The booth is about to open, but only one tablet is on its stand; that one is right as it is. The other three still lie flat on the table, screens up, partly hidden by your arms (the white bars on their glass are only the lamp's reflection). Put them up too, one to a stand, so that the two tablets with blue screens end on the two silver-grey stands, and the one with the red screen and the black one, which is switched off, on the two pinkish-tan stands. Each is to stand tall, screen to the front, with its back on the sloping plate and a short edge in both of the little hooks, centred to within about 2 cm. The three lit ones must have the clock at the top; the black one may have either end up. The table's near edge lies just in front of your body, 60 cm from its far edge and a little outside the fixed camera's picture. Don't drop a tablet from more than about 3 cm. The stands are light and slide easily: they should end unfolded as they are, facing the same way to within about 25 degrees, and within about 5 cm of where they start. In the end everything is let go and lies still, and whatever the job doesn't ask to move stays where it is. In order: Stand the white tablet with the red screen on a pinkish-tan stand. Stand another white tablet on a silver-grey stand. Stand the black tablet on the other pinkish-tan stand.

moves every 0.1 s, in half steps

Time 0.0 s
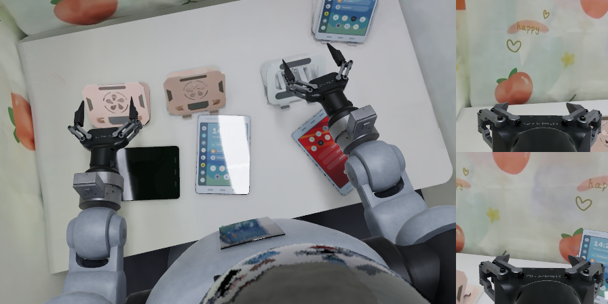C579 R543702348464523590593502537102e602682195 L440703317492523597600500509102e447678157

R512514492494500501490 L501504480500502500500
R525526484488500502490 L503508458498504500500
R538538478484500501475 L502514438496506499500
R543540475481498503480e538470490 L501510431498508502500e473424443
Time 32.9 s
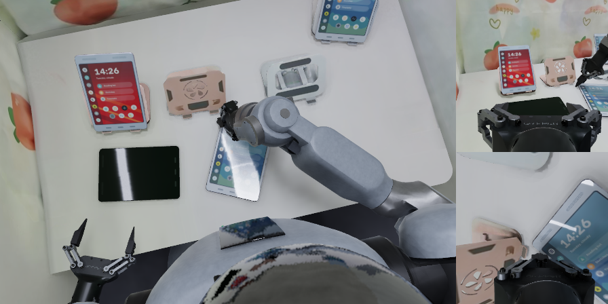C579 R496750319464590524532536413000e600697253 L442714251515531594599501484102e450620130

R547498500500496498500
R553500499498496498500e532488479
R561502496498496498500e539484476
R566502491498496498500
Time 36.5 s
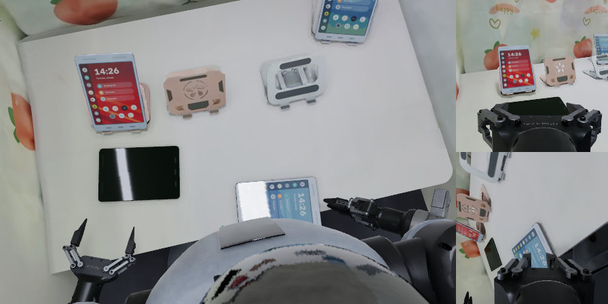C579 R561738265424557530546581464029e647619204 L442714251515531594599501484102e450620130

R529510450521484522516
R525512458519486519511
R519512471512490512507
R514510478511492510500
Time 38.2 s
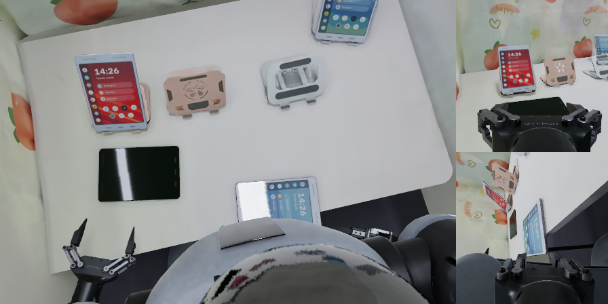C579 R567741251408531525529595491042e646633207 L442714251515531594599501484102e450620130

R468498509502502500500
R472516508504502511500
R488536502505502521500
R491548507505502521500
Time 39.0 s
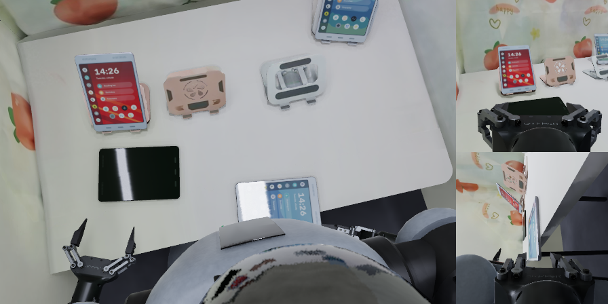C579 R558748253404510527510599497042e638654207 L442714251515531594599501484102e450620130

R477504506504500515500
R483504507502500511500
R485504506501500508486
R487502506501500506486
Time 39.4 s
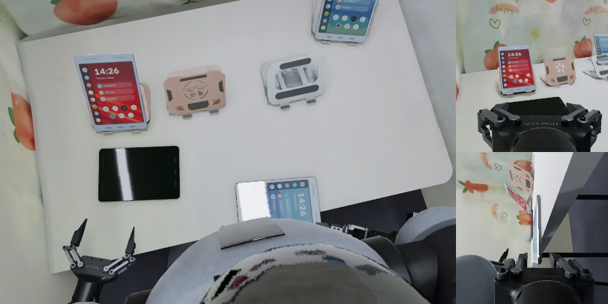C579 R555748254404503527502600498035e635661208 L442714251515531594599501484102e450620130

R487502504503500507490e497516516
R485500504503500507500e499514518
R489502502
R495500503500500502472
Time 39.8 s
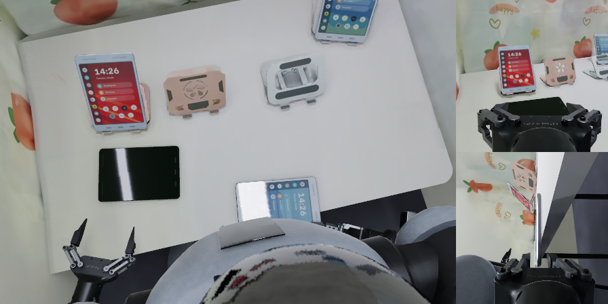C579 R552748254404499527499600500024e634663210 L442714251515531594599501484102e450620130

R500500502500502502472
R500500502500502500482
R500498502500500500494
R500498502500500500494
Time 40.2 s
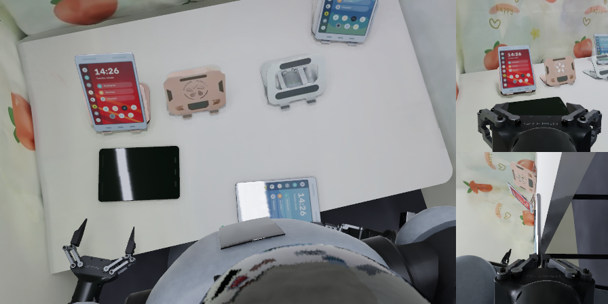C579 R552749254404499527499600500007e634664210 L442714251515531594599501484102e450620130

R502498502500500500494
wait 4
R500492500
R500484500
R493472505502498500494
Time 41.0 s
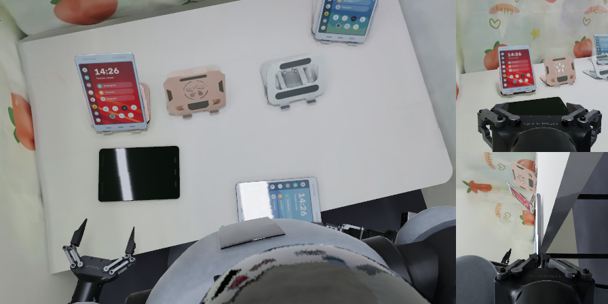C579 R552747254404500527500600499007e635662210 L442714251515531594599501484102e450620130

R486462510502496500494
R474444520504490501494
R463430524506486499494
R448416544512480500494e539462547
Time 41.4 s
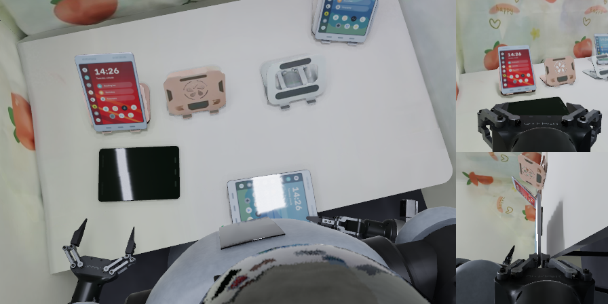C579 R547738258402502520502600502007e640656213 L442714251515531594599501484102e450620130

R436412554514472502494e534476563
R438428556513470504494
R444448554513472504494
R453462551512476504494
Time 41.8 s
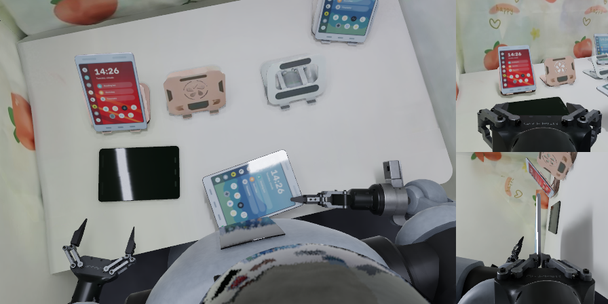C579 R536726268400500500500600510007e644656225 L442714251515531594599501484102e450620130

R454468555515474505494
R454476557517472505494e489540587
R461480550513478504494e492528584
R465486549514476502494
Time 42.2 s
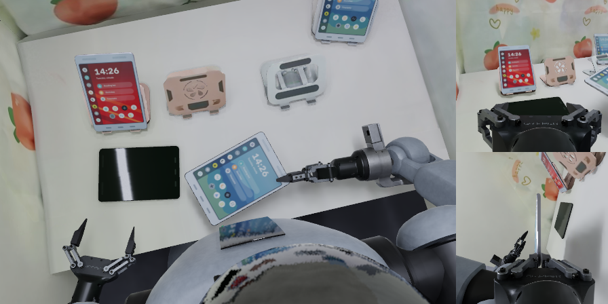C579 R528723278402500482496598519007e642662240 L442714251515531594599501484102e450620130

R461488552518470501494
R469486550514480502494e479524576
R471486550516480503494e479514586
R472496548518470499494
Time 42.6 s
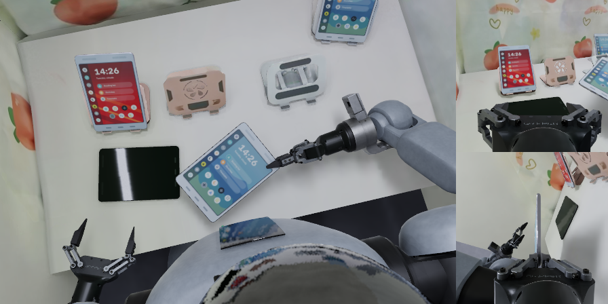C579 R523722286407504464493596529007e636668255 L442714251515531594599501484102e450620130

R465488565524468500494
R466486567525470498494
R472486560525470494494e461488611
R476484559525472494494e465472612
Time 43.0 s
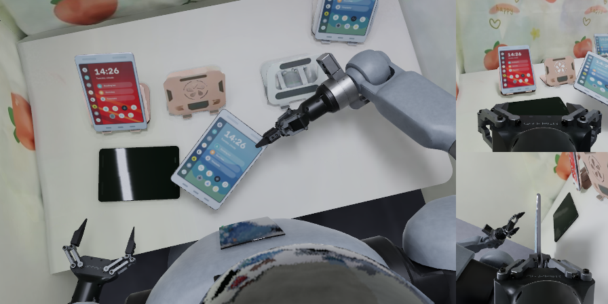C579 R517721297417515446488590543007e627670275 L442714251515531594599501484102e450620130

R485482554526472490494
R488480549526472488494
R492472547528474489494
R496470548528474489494e477442579
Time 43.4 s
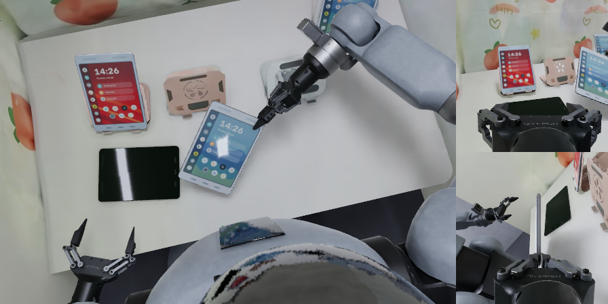C579 R516719307431534436487581557007e622663291 L442714251515531594599501484102e450620130

R503468545529476487494e483424578
R508466546529476483494
R518466548530478481494
R523460546529480483494
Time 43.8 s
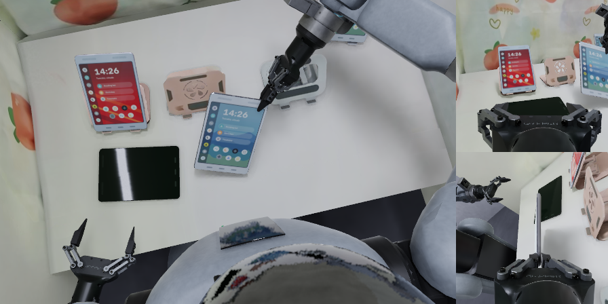C579 R519713316447555435486570570007e619648304 L442714251515531594599501484102e450620130

R532460548529482483494
R540462549529484485494
R530472538520490489494
R535474534518492491494
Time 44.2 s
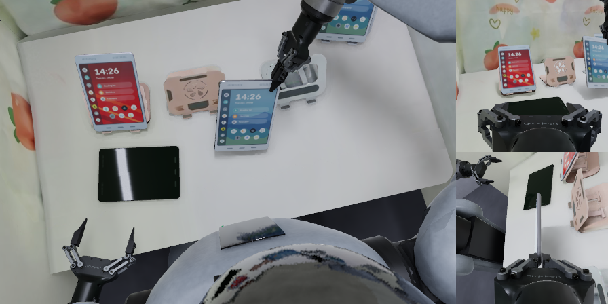C579 R526707325459570442486558580007e619634309 L442714251515531594599501484102e450620130

R546474538518492491494e509432508
R553468549522492491494
R533478534513494494494
R532480528511496496494e504452501
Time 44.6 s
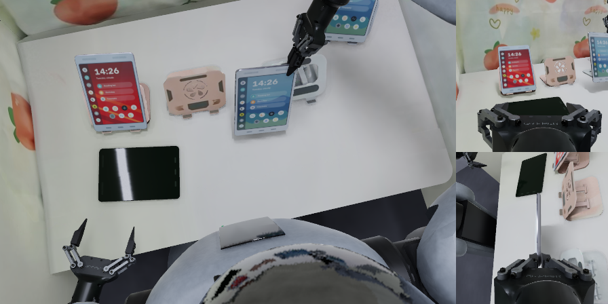C579 R535703332466579448484549586007e621623310 L442714251515531594599501484102e450620130

R545478536513496496494e506446499
R556472550517496495494
R537480535511496496494
R533482530507496497494e500462498
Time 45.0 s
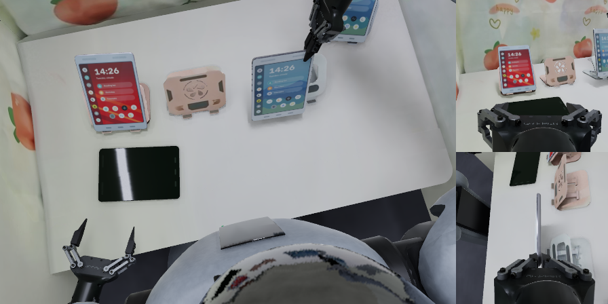C579 R543700339470584454482542589007e623615309 L442714251515531594599501484102e450620130

R537482531506496499494e500458498
R538482537509498497494
R530486529508500499494
R519490517
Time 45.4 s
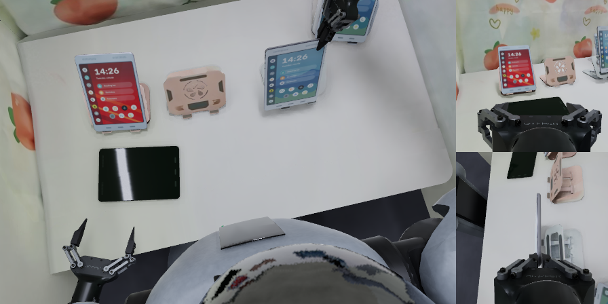C579 R550697345471586458481538590007e623610308 L442714251515531594599501484102e450620130

R518490515502498500494e496466499
R516490515502498498494e489460502
R515490517
R512492514504500501494
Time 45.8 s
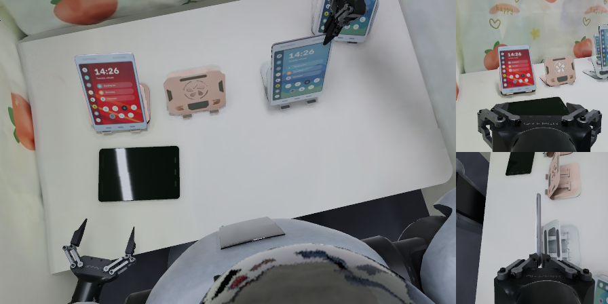C579 R553696347472587459481537591007e622605308 L442714251515531594599501484102e450620130

R510492512
R512492512502498500494e490466500
R512492512e488460502
R511494510
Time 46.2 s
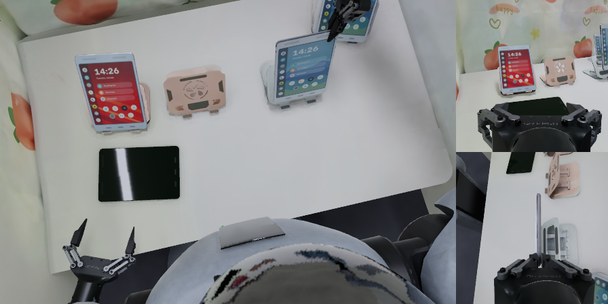C579 R555695349473587459479536591007e621601309 L442714251515531594599501484102e450620130

R505496507
R499496504
R499496504
R497496504
R498496502
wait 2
R496512510
R495528517
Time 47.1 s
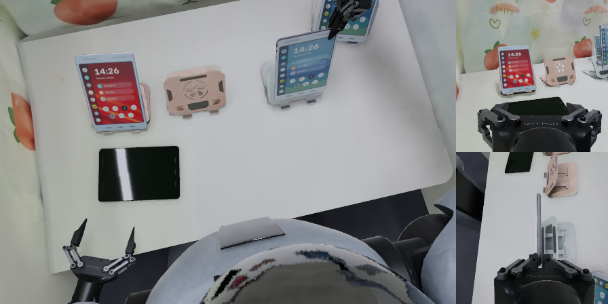C579 R555697350473587459479536591007e620601309 L442714251515531594599501484102e450620130

R497538516
R498534510e480494513
R497520504e482484509
R504516503
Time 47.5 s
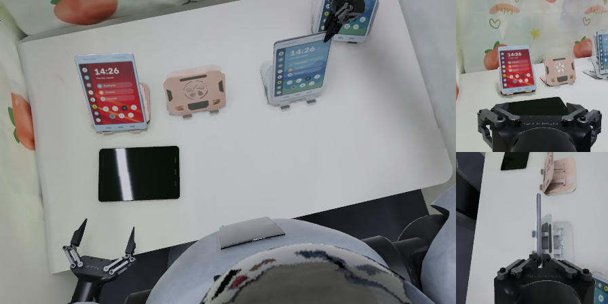C579 R554703352472587459479536591007e617601312 L442714251515531594599501484102e450620130

R502514502
R500512500
R501510496e492484501
R501510494e492480501
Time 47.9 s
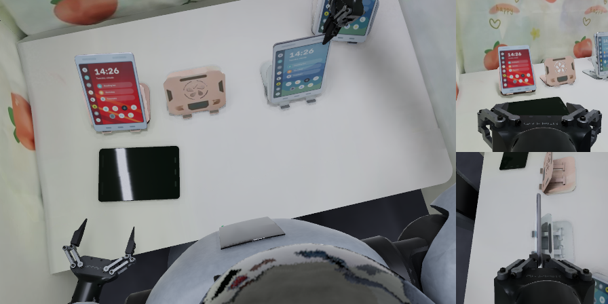C579 R554705351472587459480536591007e616600312 L442714251515531594599501484102e450620130

R505510493
R503506496
R501506494
R501510492
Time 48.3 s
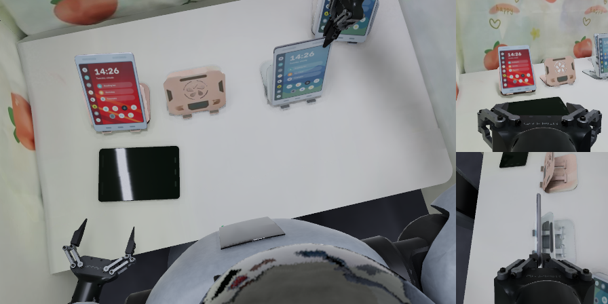C579 R555706350472587459479536591007e615599312 L442714251515531594599501484102e450620130

R503508494e496488499
R502504498e494486501
hold
hold
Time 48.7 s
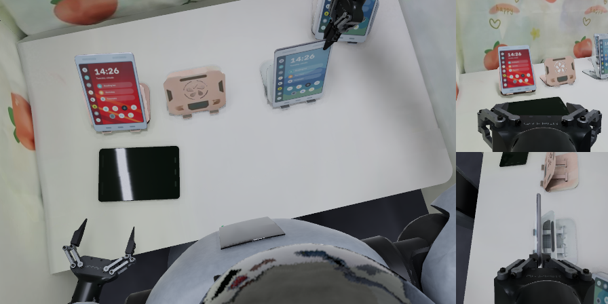C579 R555707349473587459480536591007e615598312 L442714251515531594599501484102e450620130

hold
hold
R500500502502500500534 L495506505497494495491
R500500500502500500534 L490512511495488493491
R499504508500500500527 L486514522492482488478
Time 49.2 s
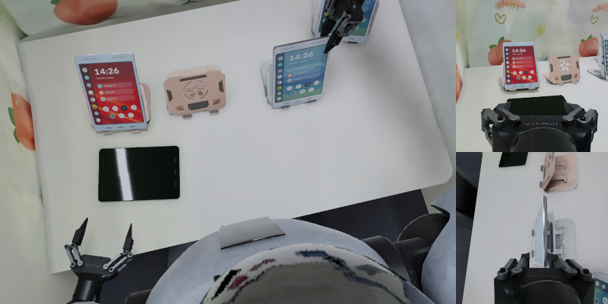C579 R555707350472587460479535591035e614598313 L440716253510534593599497490093e451622130

R499510516500500498509e475496514 L483518528490478484482
R495518528e464502522 L482518534489476482468
R496524536 L480522533487472482477e485524504
R495530540 L482520537487472480466e481526505
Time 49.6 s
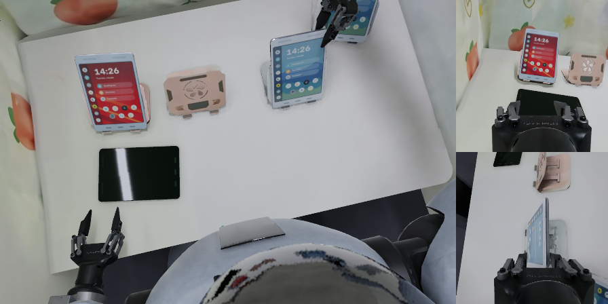C579 R553710356473588460479535591040e609599316 L436721258497543590598484511058e451627130

R496532538 L486522536487474480476
R497528532 L482522537489472482465
R498524524 L480522537487470480476
R501506516 L480520537487472480467e482552513
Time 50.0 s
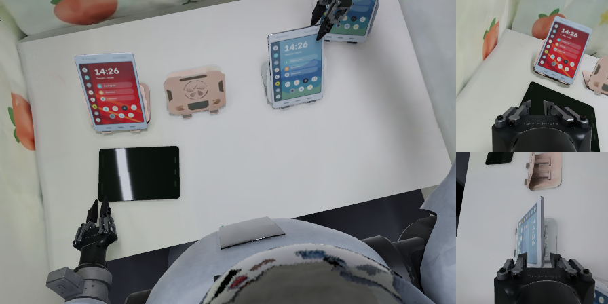C579 R552714362473588460479535591040e603603320 L431727265485554583590472534018e452637132

R507492509e483488505 L482516537489472482477e475554518
R508476513e486480502 L484520536487474482488
R517470517 L484518538487474480500
R515464519 L480514537487472482500
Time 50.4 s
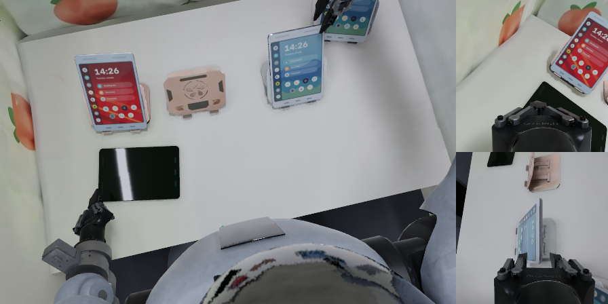C579 R553709364473587460479535591040e602600320 L427732272478566572576466555000e450650137

R515462519 L480512535487472482500e491582541
R506472499497508508500 L482510537487472482500e476580549
R498482477495516515500 L484512536487474484500
R499494459490524521500e558494469 L486510536487472482500
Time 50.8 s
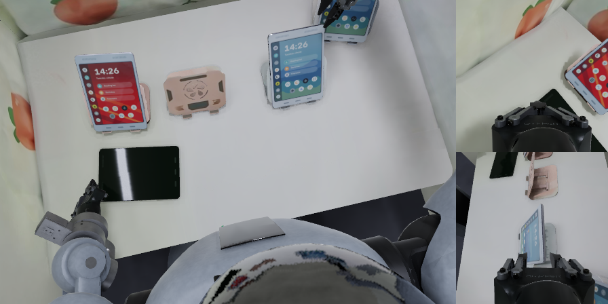C579 R553703363462584460484536592040e607599317 L423735279473577558557464574000e449668147

R492496452488526524500e563498464 L484510532485472481500e480584574
R500508453488524522500 L483506530486474486500e454562567
R499512459491522519500 L488506522489482490500
R498514465491516515500 L495506517493486491500
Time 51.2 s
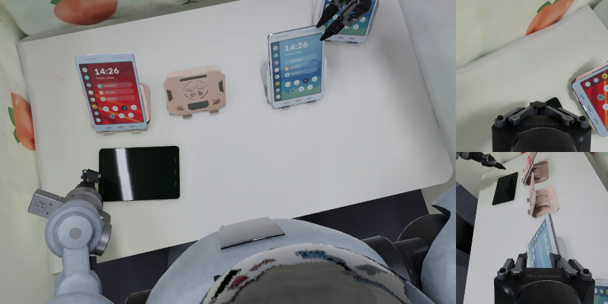C579 R552703355444574463493541591040e618600311 L420736284473584546540466585000e445681159

R497512471492512513500 L494506511495490493500e469516529
R497514479494510511500 L494504509496494497500e461504518
R499514484495510507500 L495504503496496499500
R499514484495508507500 L501504504496496497500
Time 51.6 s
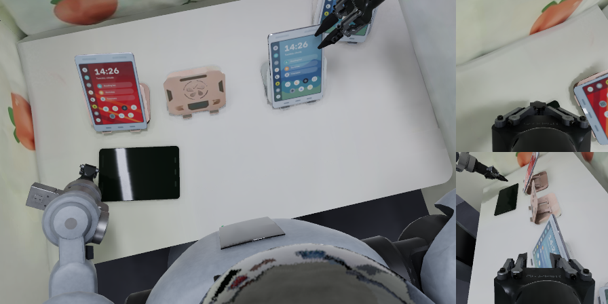C579 R551705352436568465497544590040e623603308 L419737286473586543535468588000e441683164

R499512484495508507500 L499502506498494498500
R501514484495508507500 L499502506499494496500
R500510488497506506500 Le480500509
R501508492 Le479496503
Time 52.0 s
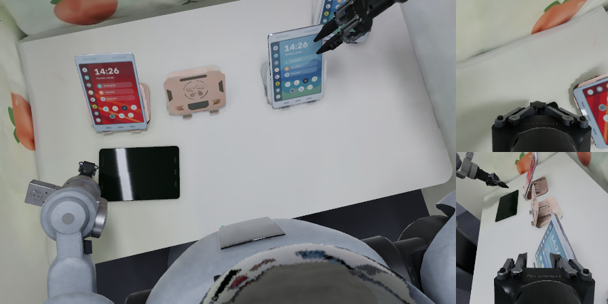C579 R551706349431564466499546589040e625605306 L419737287473587541532468589000e440685166

R501504496e495494503
Re493494505
R502504498
R502504498
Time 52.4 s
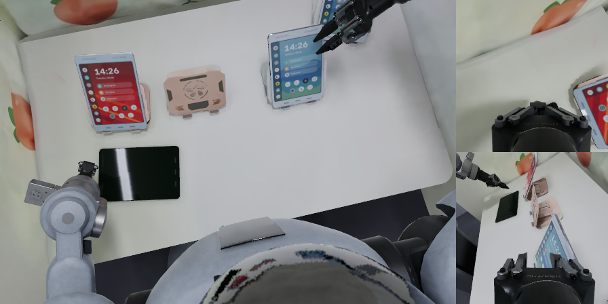C579 R550706349431564466499546589040e625604306 L419737287473587541532468589000e440684166

R502504498
R502504498
R502504498
R502504498
R502504498
R502504498
hold
L500518502501492496500
L500536502503482492500
L502536502503488494500
L504528501e492496497
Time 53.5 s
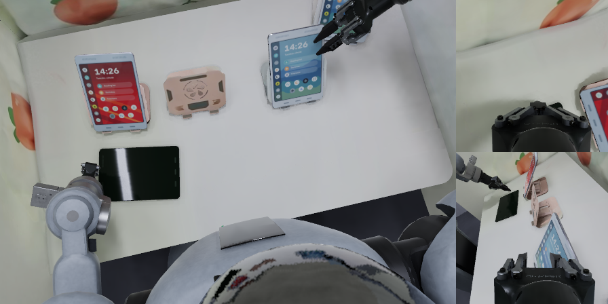C579 R551707349431564466499546589040e625605306 L419742287473588540524466591000e442685166

L506516501e484494497
L512510500
L524504504500504500500
L530500505500506498500
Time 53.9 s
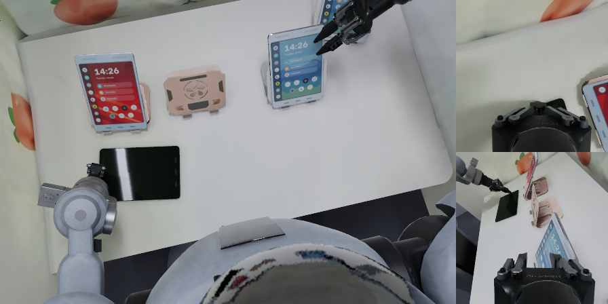C579 R551707349431564466499546589040e625605306 L422745287474588540525466591000e441685166

L525498506502506498500e486494498
L521498506502506498500e484494497
L520498503500508500500
Re493490505 L521498506500506498500
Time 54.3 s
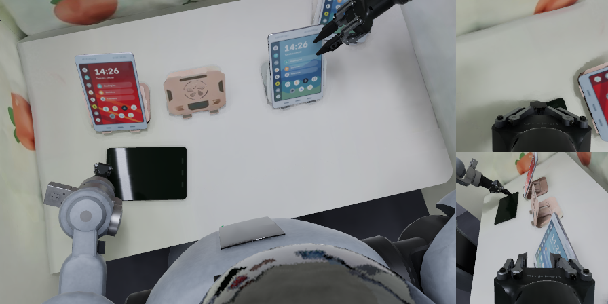C579 R551707349431564466499546589040e624604306 L426745287476588541529466589000e439684165

Re493490505 L517498505500506498500
L517498505500506498500
R498496502 L519498505500506498500
R498496502 L515498505
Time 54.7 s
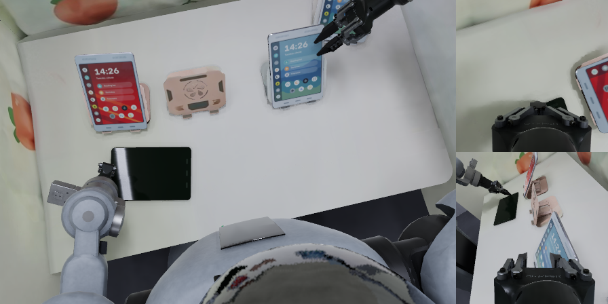C579 R551707349431564466499546589040e624603307 L429745287478588542531466589000e438684165

R498496502 L509498506
R498496502 L505498505
R498496500 L504498503
L502498502
L502496502
L502496502
L502498502
L502498502
L502498502
L502498502
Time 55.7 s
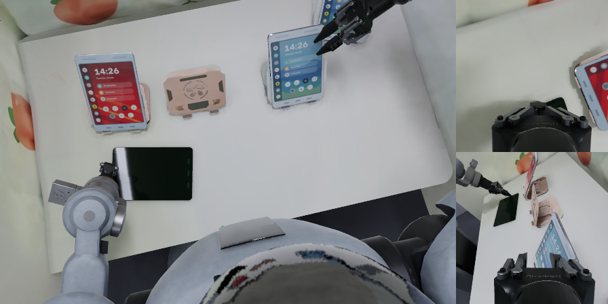C579 R551707349431564466499546589040e624603307 L429745288479588542532466588000e438684166

L502498502
L502498502
hold
R500502502 L527498507500510500500
L553496509500520498500
L567498509501524496500
L565498509501524496500
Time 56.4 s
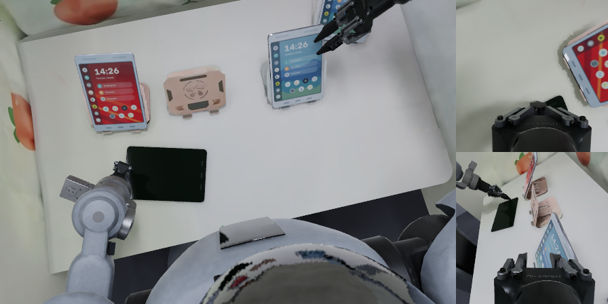C579 R551707349431564466499546589040e624603307 L440744289486588544542465583000e437684166

L566500507498524498500
L564498507498524498500
L564498505498524498500
L564498505498522498500
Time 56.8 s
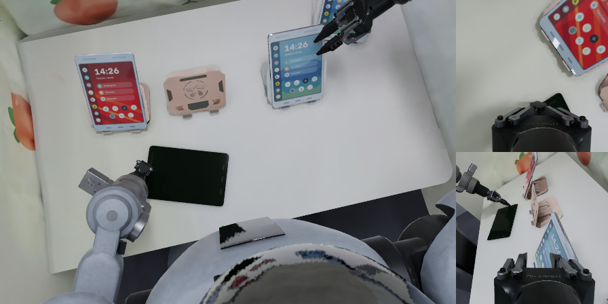C579 R551707349431564466499546589040e623603307 L453744289495589545555465576000e434684168

L566498503498522498500
L565498501498524498500
L563500498498524498500
L563500498496522497500e468506531
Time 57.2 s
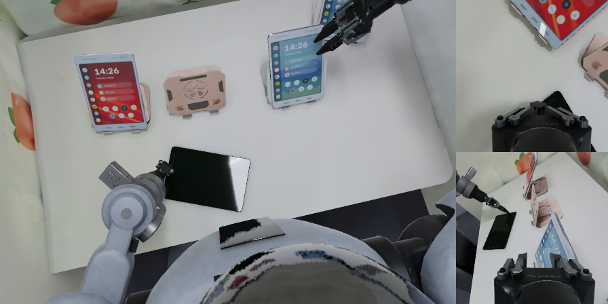C579 R551707349431564466499546589040e623603307 L466744289505590544566465566000e432686172

Re493492505 L565500499496522497500e463508536
Re493490505 L561500498498524500500
L564502493496524499500
L564504493496522499500
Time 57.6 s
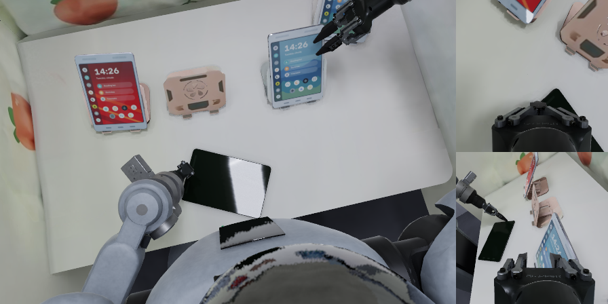C579 R550707349431564466499546589040e623603308 L479744288512591540576465555000e428688179

L566502495496522497500e468508547
L564502493496522497500e458506554
R492506487497504506500 L556502491498524502500
R483512471496506512500 L563504486496524499500
